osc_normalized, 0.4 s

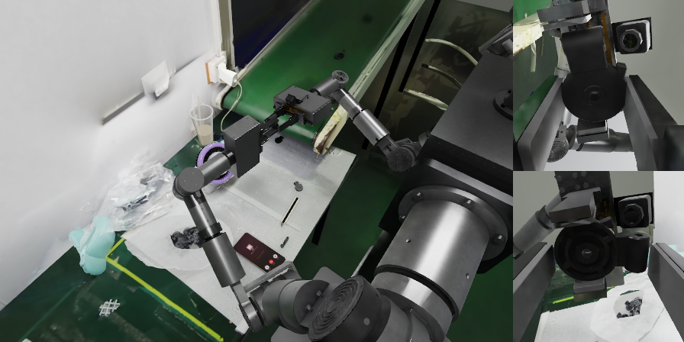R 453 -15 352, 11 99 -1, 98 -11 -17, 45. L 447 -1 358, -11 -99 1, -1 1 100, 27. Camera 63 534 969, 41 -49 -77, -77 -63 -1

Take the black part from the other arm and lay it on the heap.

[-0.012, -0.044, -0.015, -0.008, 0.010, -0.012, -0.40, 0.008, 0.043, -0.008, 0.000, 0.000, 0.000, 1.00]
